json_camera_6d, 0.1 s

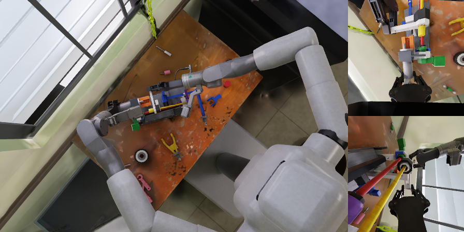R -94 -106 1181, -96 16 24, -24 0 -97, 23. L -220 -32 1191, 16 -29 94, 24 94 25, 30. Camera 1330, 1 -7 -100
{"right": {"position": [-0.094, -0.106, 1.181], "rotation": [0.159, 0.987, -0.037, -0.241, 0.003, -0.971], "gripper": 0.023}, "left": {"position": [-0.220, -0.032, 1.191], "rotation": [0.957, -0.185, -0.223, 0.240, 0.938, 0.250], "gripper": 0.030}}

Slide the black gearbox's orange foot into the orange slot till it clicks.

{"right": {"position": [-0.094, -0.106, 1.181], "rotation": [0.159, 0.987, -0.037, -0.241, 0.003, -0.970], "gripper": 0.022}, "left": {"position": [-0.220, -0.032, 1.191], "rotation": [0.957, -0.186, -0.222, 0.240, 0.938, 0.251], "gripper": 0.000}}
